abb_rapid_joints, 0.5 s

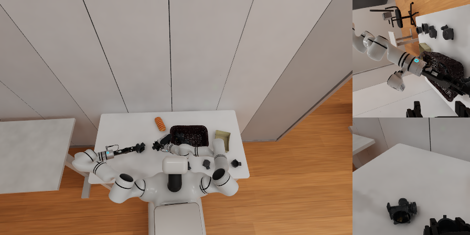R joints 56 107 -154 -84 7 38 75, 385 111 121, 50 57 -65, 66 -74 -14, 37. L joints -44 -63 41 -48 120 106 83, 289 242 265, 28 -94 -21, 19 27 -94, 61. Camera -190 -2 1444, 51 -3 -86, -5 -100 0
T_ROB_R: MoveAbsJ [55.7,107.0,-153.7,-84.4,7.4,38.2,74.6], vmax, fine, tool0;
T_ROB_R: g_MoveTo 37.2;
T_ROB_L: MoveAbsJ [-43.7,-62.7,40.5,-47.9,120.4,105.8,83.1], vmax, fine, tool0;
T_ROB_L: g_MoveTo 61.4;

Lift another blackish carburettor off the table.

T_ROB_R: MoveAbsJ [46.4,100.1,-144.6,-93.5,20.0,33.3,86.3], vmax, fine, tool0;
T_ROB_R: g_MoveTo 0.0;
T_ROB_L: g_MoveTo 62.0;
